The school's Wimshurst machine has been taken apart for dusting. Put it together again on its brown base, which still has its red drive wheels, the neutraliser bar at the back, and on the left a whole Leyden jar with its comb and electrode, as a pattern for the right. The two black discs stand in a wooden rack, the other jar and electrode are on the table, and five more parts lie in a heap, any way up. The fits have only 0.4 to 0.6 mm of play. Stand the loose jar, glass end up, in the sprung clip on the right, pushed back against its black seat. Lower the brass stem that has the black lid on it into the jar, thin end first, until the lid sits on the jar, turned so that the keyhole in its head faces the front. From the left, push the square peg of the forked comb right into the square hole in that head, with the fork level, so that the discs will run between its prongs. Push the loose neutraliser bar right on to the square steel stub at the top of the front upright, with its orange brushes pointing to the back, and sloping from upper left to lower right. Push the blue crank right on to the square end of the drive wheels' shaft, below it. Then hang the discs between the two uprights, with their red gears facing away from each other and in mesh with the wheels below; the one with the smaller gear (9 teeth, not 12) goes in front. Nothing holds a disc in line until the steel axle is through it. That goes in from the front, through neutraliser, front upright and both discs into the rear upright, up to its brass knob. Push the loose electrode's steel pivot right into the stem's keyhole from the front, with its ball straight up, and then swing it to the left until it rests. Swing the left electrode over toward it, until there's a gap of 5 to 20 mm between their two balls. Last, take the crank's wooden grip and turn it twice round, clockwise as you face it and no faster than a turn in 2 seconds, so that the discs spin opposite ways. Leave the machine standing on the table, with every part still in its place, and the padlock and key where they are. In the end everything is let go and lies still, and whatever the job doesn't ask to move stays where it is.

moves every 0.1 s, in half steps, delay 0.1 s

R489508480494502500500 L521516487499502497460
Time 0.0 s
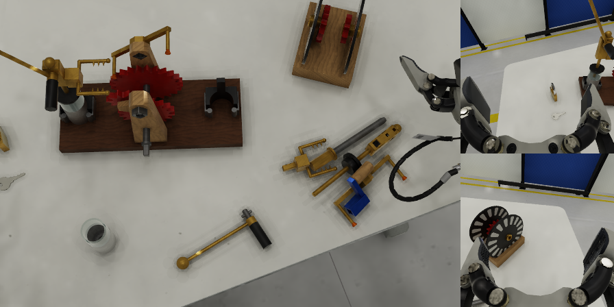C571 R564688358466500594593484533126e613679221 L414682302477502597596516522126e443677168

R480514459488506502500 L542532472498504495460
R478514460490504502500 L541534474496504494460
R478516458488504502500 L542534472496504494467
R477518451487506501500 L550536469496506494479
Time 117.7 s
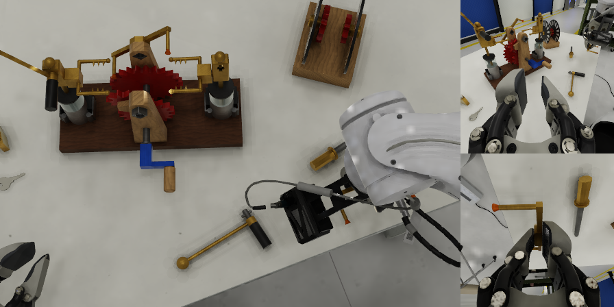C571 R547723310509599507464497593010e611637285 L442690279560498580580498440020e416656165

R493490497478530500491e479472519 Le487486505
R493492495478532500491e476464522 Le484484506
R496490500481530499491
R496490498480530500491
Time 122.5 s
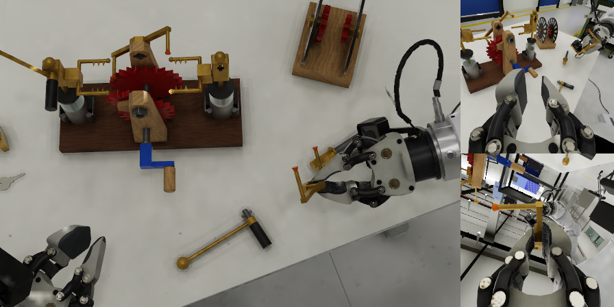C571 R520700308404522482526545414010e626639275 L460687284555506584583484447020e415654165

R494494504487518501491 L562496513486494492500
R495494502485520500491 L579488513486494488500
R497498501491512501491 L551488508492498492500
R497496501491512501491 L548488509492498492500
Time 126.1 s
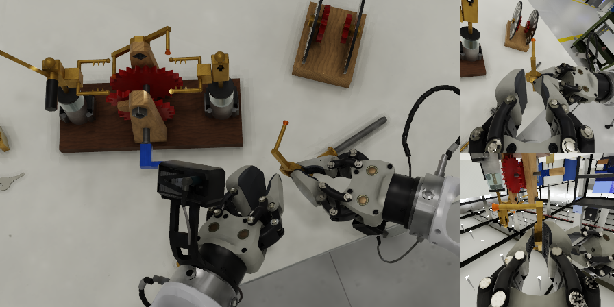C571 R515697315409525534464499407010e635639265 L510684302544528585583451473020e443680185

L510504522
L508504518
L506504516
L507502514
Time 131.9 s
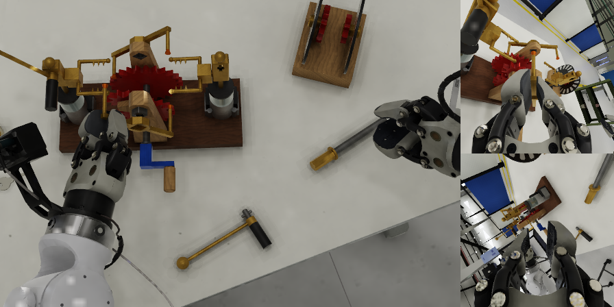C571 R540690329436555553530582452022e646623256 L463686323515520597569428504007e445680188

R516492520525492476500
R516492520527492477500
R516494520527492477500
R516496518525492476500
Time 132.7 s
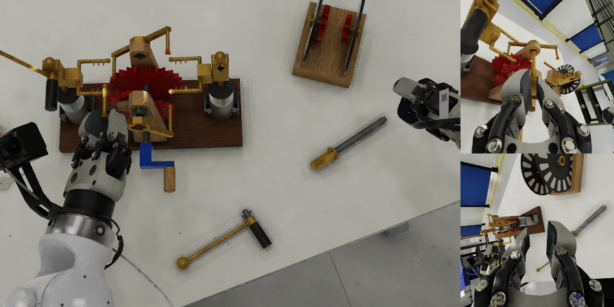C571 R547687337448551568563577491022e646622256 L463686323515520597569428504007e445680188

R516496520525494476500
R518496520525494476500
R516498518526492474500e500512496
R518498520526492474500e500512496
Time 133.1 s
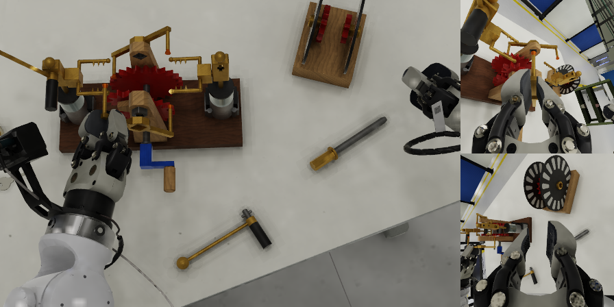C571 R550686341452545575576565509022e646623256 L463686323515520597569428504007e445680188

R516502518525492476500
R518502518525492476500
R518500518525494476500
R518500518525494476500
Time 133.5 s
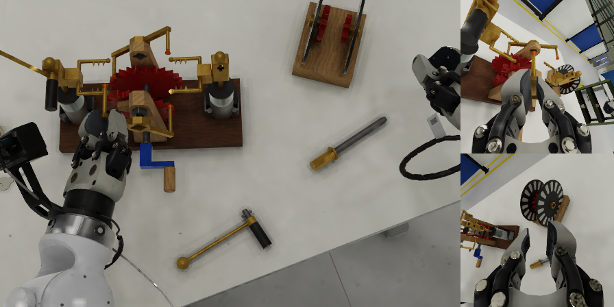C571 R554685345455538581585546526022e646624256 L463686323515520597569428504007e445680188

R516500518525492476500
R520500519525494476500
R518500518523494477500
R511504511512496486500
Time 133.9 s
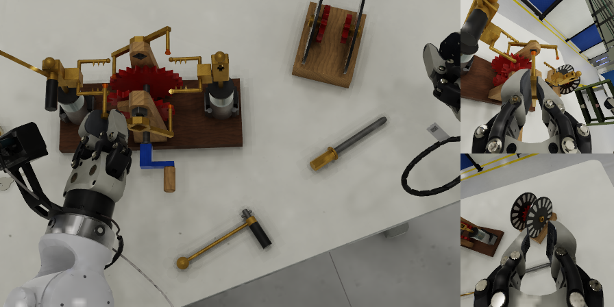C571 R557684349456529585589525537022e645625256 L463686323515520597569428504007e445680188

R510504508512498488500
R509500510515496485500
R511500511514496486500
R510502508511498489500
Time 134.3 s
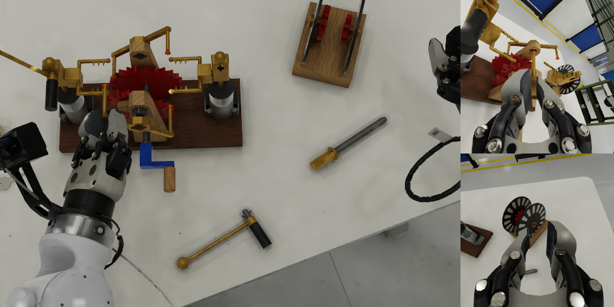C571 R559684352456524587590511542022e645625257 L463686323515520597569428504007e445680188

R510502508511498489500
R509500510512496486500
R510502508508498490500
R505502504
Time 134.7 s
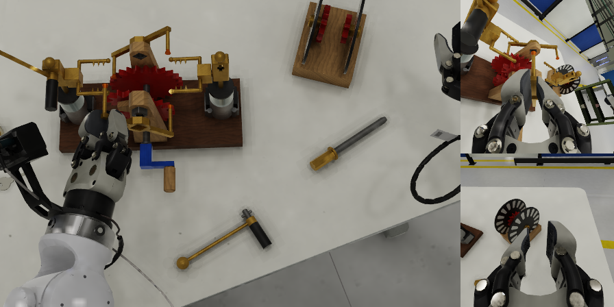C571 R561684353456520587589500545022e645626257 L463686323515520597569428504007e445680188

hold
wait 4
L499502502
L500504506501500503494
L500504506
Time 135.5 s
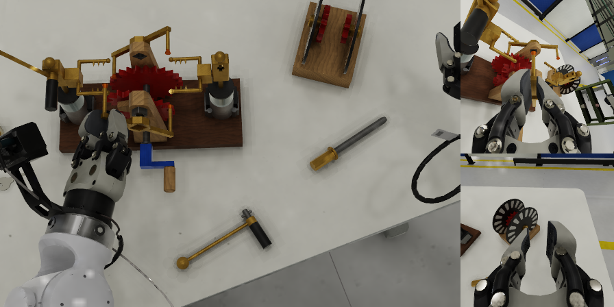C571 R561684354456520588589499545022e645626257 L463687323515520597569428504007e445680188

L500500506
L500498506
L500500506
L498502504
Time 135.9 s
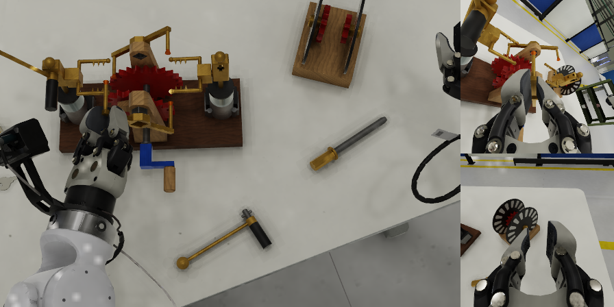C571 R561684354456520588589499545022e645626257 L463687325515520597570428504007e445680189

L498500504
L498498504
L500498504
L500500504
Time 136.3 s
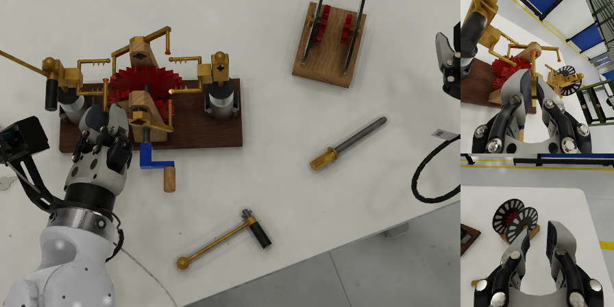C571 R561684354456520588589499545022e645626257 L463687325515520597570428504007e445680190

L498500506
L499500508
L499498508
L499498508
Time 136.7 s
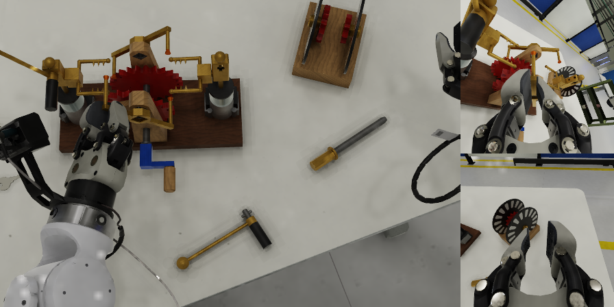C571 R561684354456520588589499545022e645626257 L463687326515520597570428504007e445680191

L499500508
L498500504
hold
L500500500
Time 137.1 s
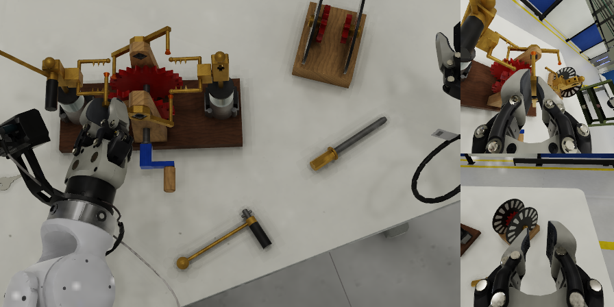C571 R561684354456520588589499545022e645626257 L463687327515520597570428504007e445680192

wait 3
L500500500500500500514
L500500500500500500509
L500500500500500500506
hold
hold
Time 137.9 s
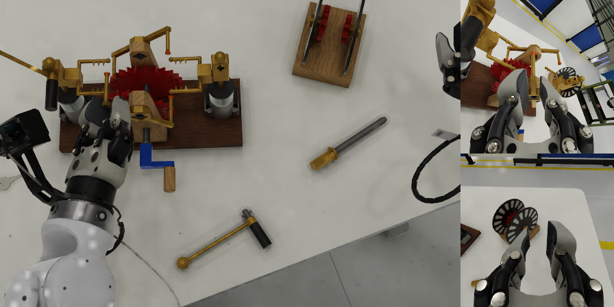C571 R561684354456520588589499545022e645626257 L463687327515520597570428504016e445680192

hold
Re503518488
Re504536474
R503506497e506548464
R505512493e503558456
R505514493e500568448
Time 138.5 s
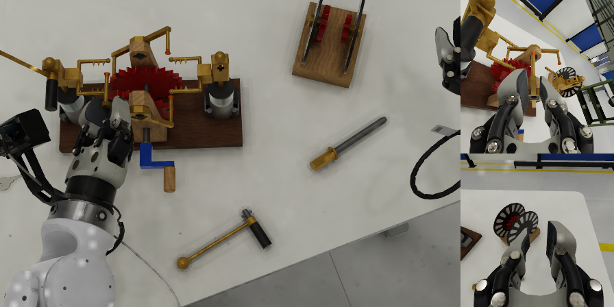C571 R560682355456518588589500545022e645632253 L463687327515520597570428504016e445680192

R508516492e495578439
R516518494e492584432
R524518495498504495500e485588427
R529518497498506495500e481584425
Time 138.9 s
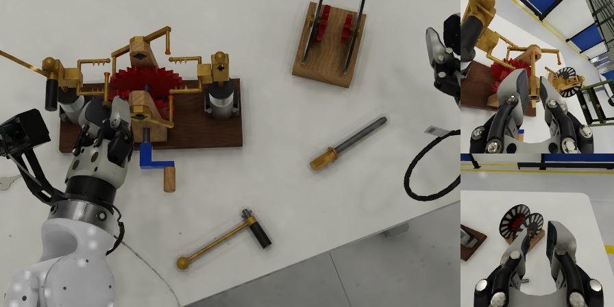C571 R557682354454518587588501547022e644640248 L463687327515520597570428504016e445680192

R536520498496506494500e477576430
R538520498496506494500e476562438
R539518499497508492500e473556445
R539520499497508492500e468552446
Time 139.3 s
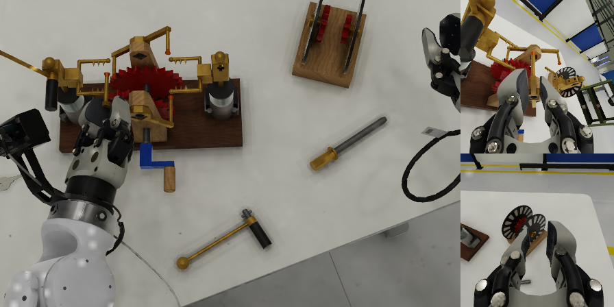C571 R556681354452517586588501548022e639655239 L463687327515520597570428504016e445680192

R542522498497508492500e464550446
R548524498495510491500e462548445
R534520497496506494500e450554449
R523512497497504497500e439556453
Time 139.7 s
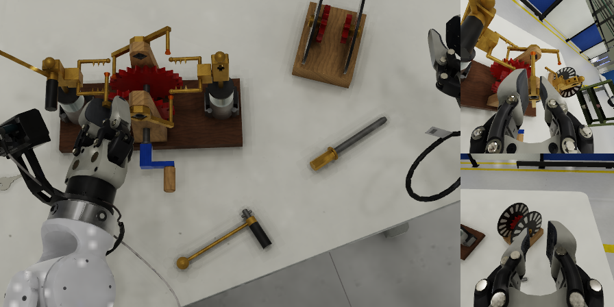C571 R558683354454518587589500546022e632666231 L463687327515520597570428504016e445680192

R518512499497504497500e431558458
R513508499e425556462
R511508500e421552467
R509506499e415550471
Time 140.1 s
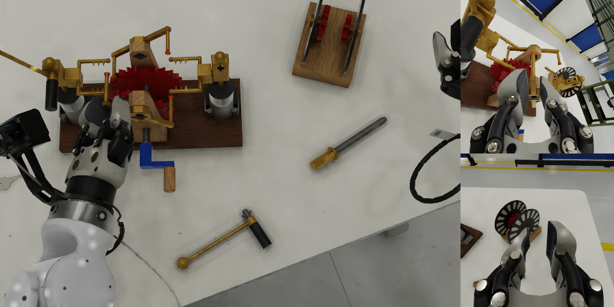C571 R560683354455519587589500546022e622674225 L463687327515520597570428504016e445680192

R507506499e411546474
R506506500e418538479
R504506500
R503508497
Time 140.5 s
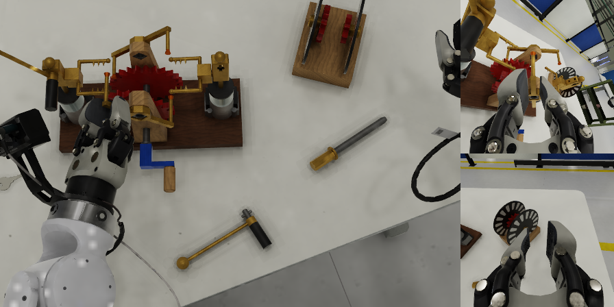C571 R561683354456519588589500545022e612680222 L463687327515520597570428504016e445680192

R502508496
R501506498
hold
hold
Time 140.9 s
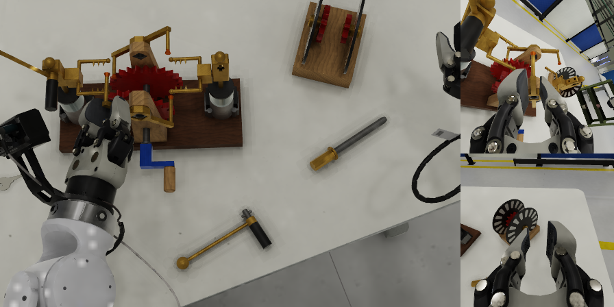C571 R561684354456520588589499545022e609681221 L463687327515520597570428504016e445680192

hold
hold
hold
hold
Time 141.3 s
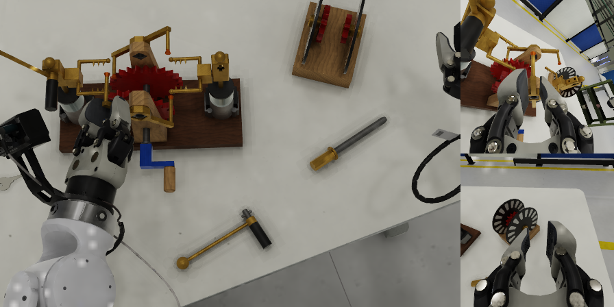C571 R561684354456520588589499545022e608681221 L463687327515520597570428504016e445680191

hold
L496494472
L492490442
L511506437501510513500
L534520449503518525500
L547528470505522530500
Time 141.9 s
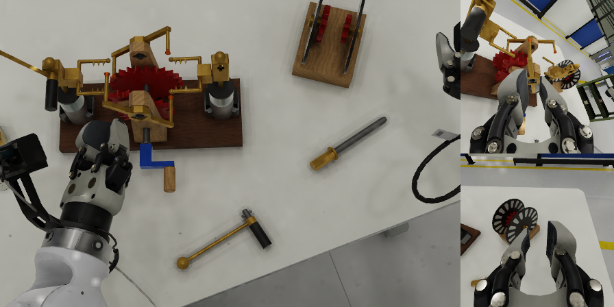C571 R561684354456520588589499545022e607681221 L465686318518519597574433500016e442679184

L552530485505524530500
L551532493503524529500
L550528495505524530500
L550528495507522531500
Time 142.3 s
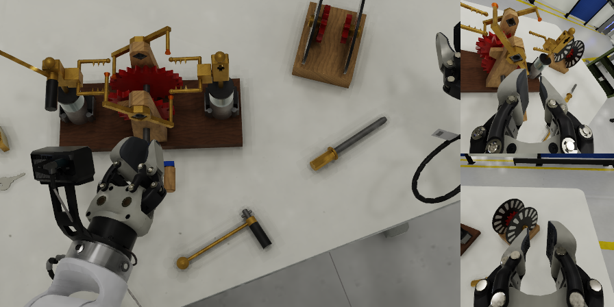C571 R561684354456520588589499545022e607681221 L475692314530521593585451483016e438677184

L550530495505522530500
L552530496505524530500
L550528495507524531500
L550528495505522530500
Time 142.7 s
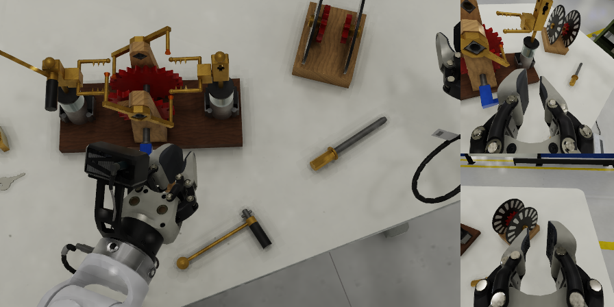C571 R561684354456520588589499545022e607681221 L486699313541525588590472466016e435676188

L550528495505522530500
L552526496507524531500
L554526496505524530500
L554526496505524530500
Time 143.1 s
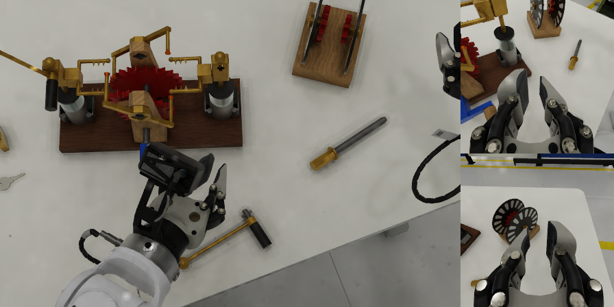C571 R561684354456520588589499545022e607681221 L496705311548532582587494451016e434675193

L554524496507524529500
L553526498507524529500
L555526497506522528500
L555524497505522530500
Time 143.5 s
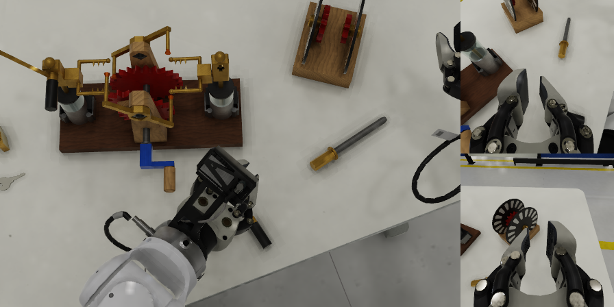C571 R561684354456520588589499545022e607681221 L505710310554539575578513438016e434675199

L556524495505524530500
L553522498506522526500
L545520501506518522500
L539516501503516519500
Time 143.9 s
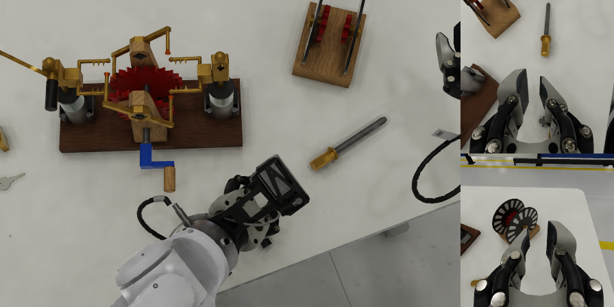C571 R561684354456520588589499545022e607681221 L515716309556548568562530428016e437674207

L530512506502510510500
L523510512503504503500
L517512511501502503500
L516508509
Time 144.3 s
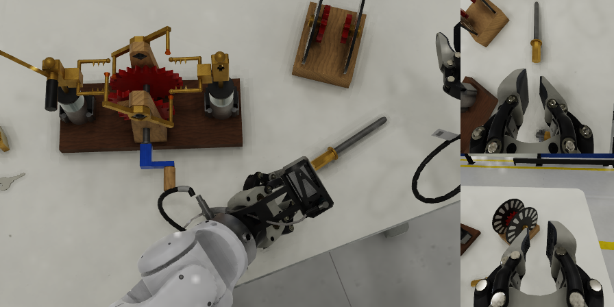C571 R561684354456520588589499545022e607681221 L521720310556552565553537424016e440674212

L514506508501502503500
L512506507
L512506507
L512506507499502502500
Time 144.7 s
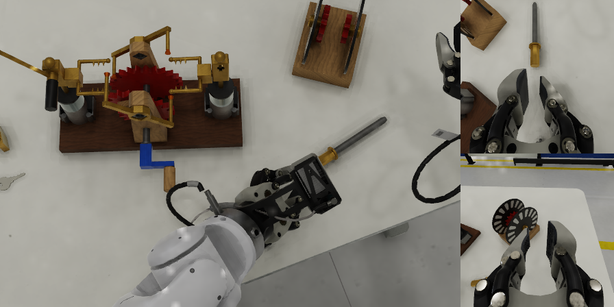C571 R561684354456520588589499545022e607681221 L523721312556552564552538424016e442674214

L509502504
L506498502
hold
hold
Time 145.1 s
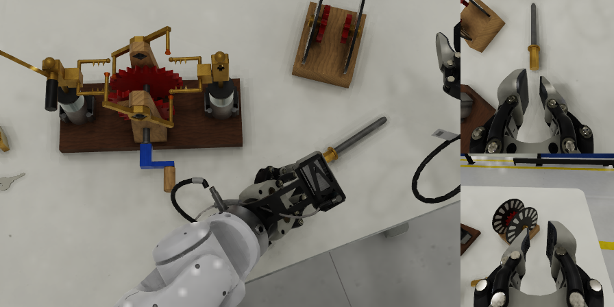C571 R561684354456520588589499545022e607681221 L524722312556553564551538423016e444674216

L512510512503502499515
L521516522503502497515
L518512518501500498509
L517508516
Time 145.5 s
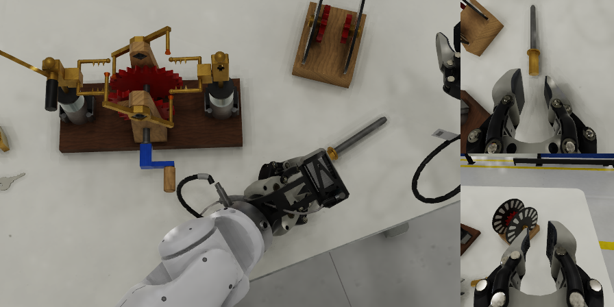C571 R561684354456520588589499545022e607681221 L526724314557552564551539423028e446674217

L515510515
L514510514503500499500
L511506511
L510506508
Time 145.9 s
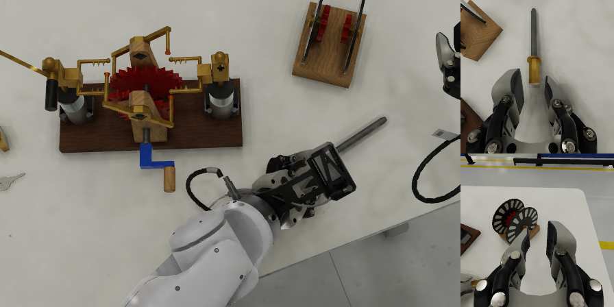C571 R561684354456520588589499545022e607681221 L529726317557551565552539424030e449674220

L511504509
L511506511
L511506511
L506502507
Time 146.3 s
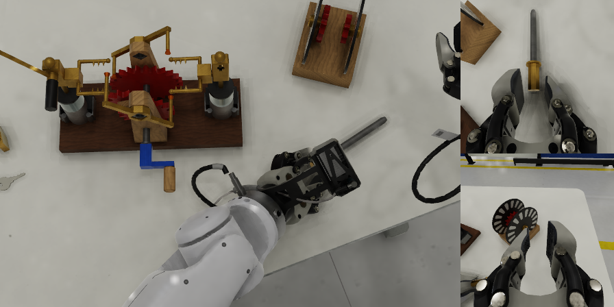C571 R561684354456520588589499545022e607681221 L531728320557551565552539424030e452674222

hold
hold
hold
hold
L500502500500500500470
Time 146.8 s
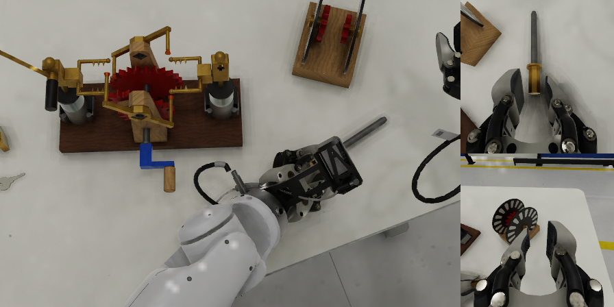C571 R561684354456520588589499545022e607681221 L531728320557551565552539424030e453674223

L500502500500500500470
L501500498500500500483
L501500498500500500485
L501498498500500500485
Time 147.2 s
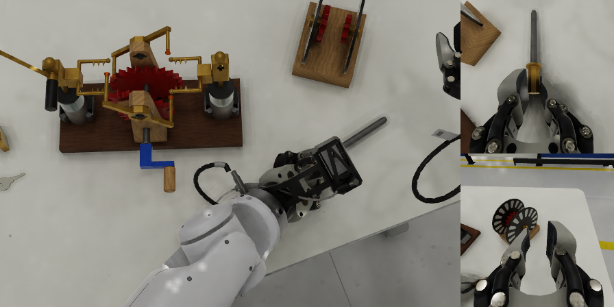C571 R561684354456520588589499545022e607681221 L531728320557551565552539424016e453674223

L501498498500500500485
L500500500
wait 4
R487506499494510500500 L500478500
R473514497487520499500 L500454500
